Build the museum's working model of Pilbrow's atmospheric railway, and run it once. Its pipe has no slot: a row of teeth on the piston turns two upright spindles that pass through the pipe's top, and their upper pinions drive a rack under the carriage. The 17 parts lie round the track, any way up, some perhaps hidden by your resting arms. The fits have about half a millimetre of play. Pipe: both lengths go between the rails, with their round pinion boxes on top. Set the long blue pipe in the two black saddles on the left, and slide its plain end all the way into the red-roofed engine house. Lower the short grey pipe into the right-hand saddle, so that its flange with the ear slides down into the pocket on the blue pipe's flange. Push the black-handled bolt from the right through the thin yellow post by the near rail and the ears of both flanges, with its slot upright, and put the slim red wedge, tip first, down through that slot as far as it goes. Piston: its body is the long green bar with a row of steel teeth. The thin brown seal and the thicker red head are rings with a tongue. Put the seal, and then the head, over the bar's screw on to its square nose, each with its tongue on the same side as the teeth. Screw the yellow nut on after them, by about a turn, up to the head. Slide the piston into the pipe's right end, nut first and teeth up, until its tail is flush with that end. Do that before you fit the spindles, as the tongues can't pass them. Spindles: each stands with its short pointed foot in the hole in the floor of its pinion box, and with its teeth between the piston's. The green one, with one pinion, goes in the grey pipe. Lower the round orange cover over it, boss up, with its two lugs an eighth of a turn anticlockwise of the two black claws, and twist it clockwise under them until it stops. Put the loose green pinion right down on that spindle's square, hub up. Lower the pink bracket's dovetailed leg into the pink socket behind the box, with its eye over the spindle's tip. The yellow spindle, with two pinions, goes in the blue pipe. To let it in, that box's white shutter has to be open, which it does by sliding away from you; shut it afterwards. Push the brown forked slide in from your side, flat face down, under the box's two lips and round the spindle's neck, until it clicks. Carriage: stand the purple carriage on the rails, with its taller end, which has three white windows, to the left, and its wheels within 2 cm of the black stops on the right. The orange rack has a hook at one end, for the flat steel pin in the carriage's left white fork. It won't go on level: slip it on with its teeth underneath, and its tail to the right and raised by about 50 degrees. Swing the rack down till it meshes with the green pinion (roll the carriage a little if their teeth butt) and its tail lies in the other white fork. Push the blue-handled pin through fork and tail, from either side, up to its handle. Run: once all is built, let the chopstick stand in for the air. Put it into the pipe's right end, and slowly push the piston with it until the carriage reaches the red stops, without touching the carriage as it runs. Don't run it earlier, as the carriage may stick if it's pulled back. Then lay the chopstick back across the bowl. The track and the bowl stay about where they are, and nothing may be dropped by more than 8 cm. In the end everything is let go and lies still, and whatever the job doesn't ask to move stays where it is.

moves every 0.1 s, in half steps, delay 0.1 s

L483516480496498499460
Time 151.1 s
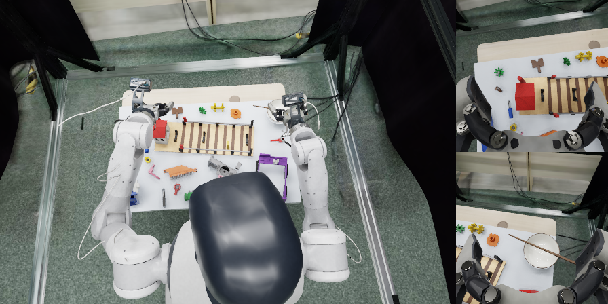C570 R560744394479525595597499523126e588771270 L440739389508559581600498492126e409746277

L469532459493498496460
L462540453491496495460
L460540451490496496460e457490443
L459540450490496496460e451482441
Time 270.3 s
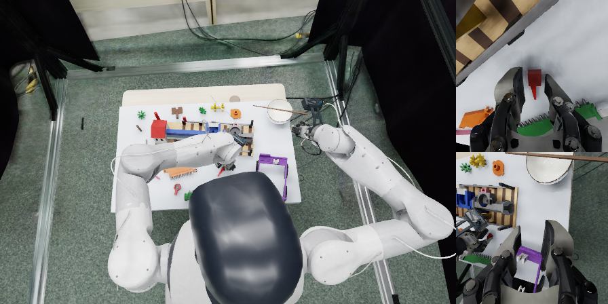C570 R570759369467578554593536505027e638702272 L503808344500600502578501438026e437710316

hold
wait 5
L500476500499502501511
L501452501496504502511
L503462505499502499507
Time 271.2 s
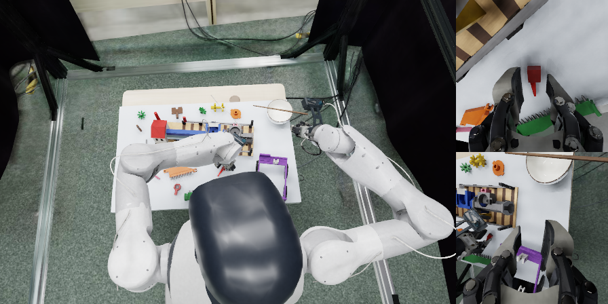C570 R570759369467578554593536505027e638702272 L503805343499600500578501437033e437709316

L503486505
hold
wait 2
L501504499502498504500
L501510499502498507500
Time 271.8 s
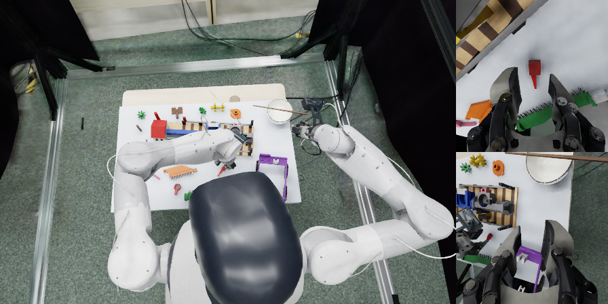C570 R570759369467578554593536505027e638702272 L503802344500600501578501437036e437707317

L500508500
L497510500
L497514500
L499514499
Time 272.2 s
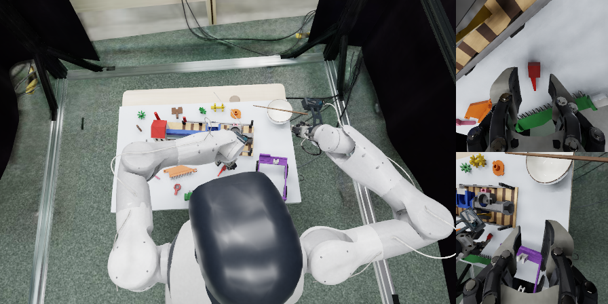C570 R570759369467578554593536505027e638702272 L503804344497600501578503437036e439707317

L499514501
L499516501
L499514499
L499510499
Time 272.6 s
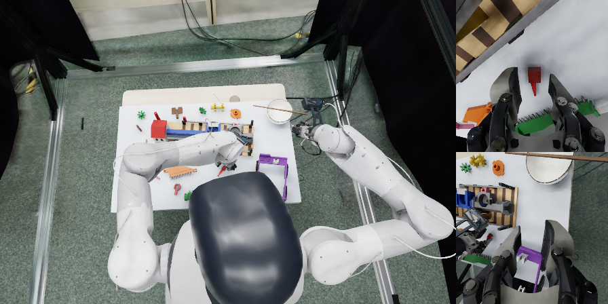C570 R570759369467578554593536505027e638702272 L503806344497600501578503437036e439709317

L500510500
L499508501
L500504500
hold
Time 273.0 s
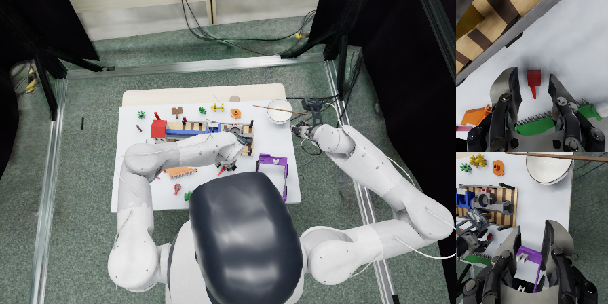C570 R570759369467578554593536505027e638702272 L503808344497600501578503437036e440710317

hold
L499502501500500500464
L499502501500500500464
L500500500500500500477
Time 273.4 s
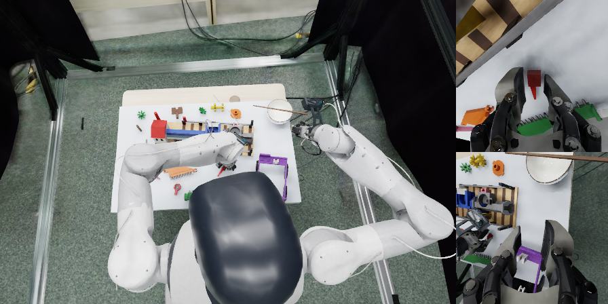C570 R570759369467578554593536505027e638702272 L503808344497600501578503437020e440710317

L500500500500500500485
L500500500500500500485
L500500500500500500485
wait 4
L499476499
L496452499
L483452493501516499490
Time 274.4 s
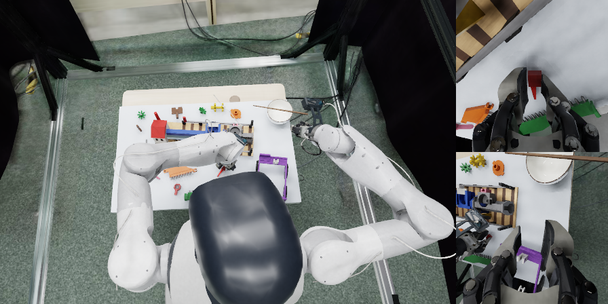C570 R570759369467578554593536505027e638702272 L503805343497600501578503437016e438708317

L471464485500532497490
L459480474499536499490
L456488474500536497490
L456496471500538497490
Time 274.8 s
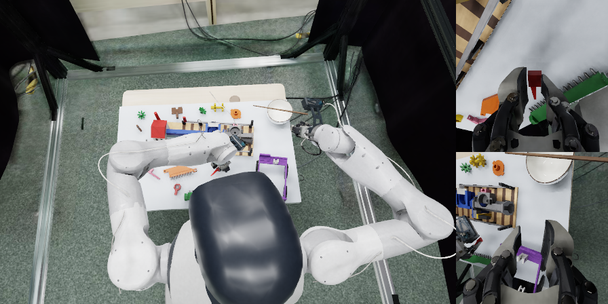C570 R570759369467578554593536505027e638702272 L498799341499600501566502425016e432703316

L457500473501536499490
L473500482500520500490
L478506486499516499490
L479510487499520499490
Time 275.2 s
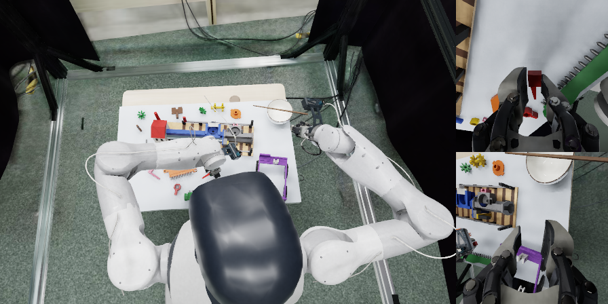C570 R570759369467578554593536505027e638702272 L490799336500600501547501412016e424699314

L475514486500518500490
L485508492500512500490e484508494
L491510495e491514495
L500514497
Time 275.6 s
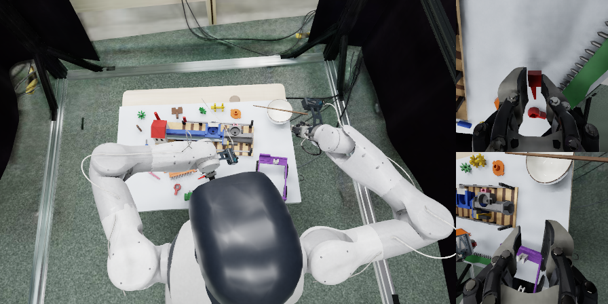C570 R570759369467578554593536505027e638702272 L486801334501600501536501407016e421699313

L499516499
L500516500
L499516499
L499514499
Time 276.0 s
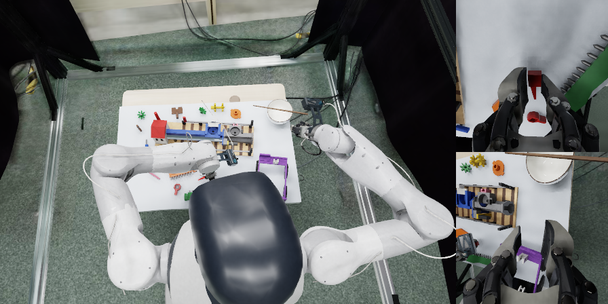C570 R570759369467578554593536505027e638702272 L486804333501600501535500407016e421702313

L499508499
hold
hold
hold
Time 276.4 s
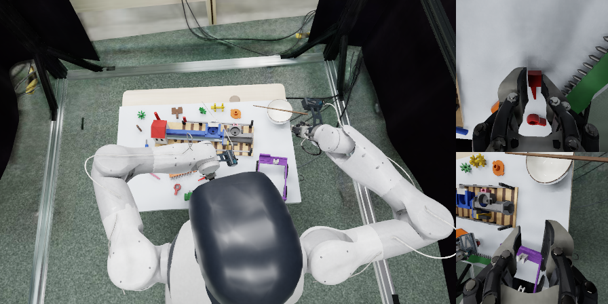C570 R570759369467578554593536505027e638702272 L486806333501600500535500407016e421703313

L500504500
L500506500
L500508500
L500508500503498500490
L500508500
